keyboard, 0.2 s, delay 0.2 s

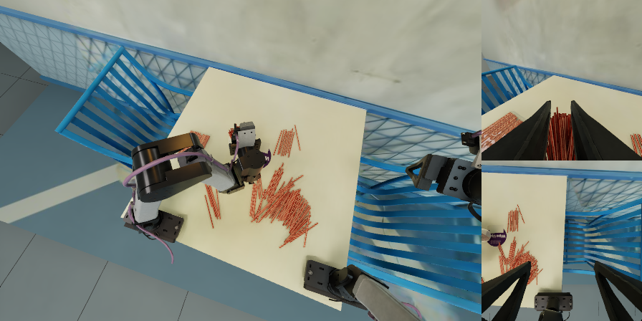R 421 381 118, 14 89 44, 96 -1 -29, 90. L -2 544 347, -19 1 98, 98 1 19, 27. Camera 699, 0 93 38, 100 0 0

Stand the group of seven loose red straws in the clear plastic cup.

L> a7 r6 s22 k6 l2 x1
